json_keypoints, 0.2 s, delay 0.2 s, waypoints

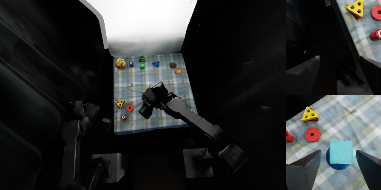R 329 1 105, 40 46 -79, 76 -65 1, 52. L 241 264 111, 38 -14 -91, -35 -94 0, 59. Camera 51 33 875, 38 -1 -93, -5 -100 -1
{"right": {"points": [280.9, -54.4, 200.6, 300.9, 24.1, 104.9, 356.1, -22.8, 105.4]}, "left": {"points": [195.6, 280.2, 220.7, 227.8, 226.7, 110.9, 255.1, 300.9, 111.2]}}

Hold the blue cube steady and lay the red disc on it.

{"right": {"points": [261.2, -76.0, 175.1, 296.6, 21.2, 104.1, 352.5, -26.3, 104.9]}, "left": {"points": [196.0, 279.7, 221.3, 228.4, 226.1, 111.6, 255.7, 300.2, 111.9]}}
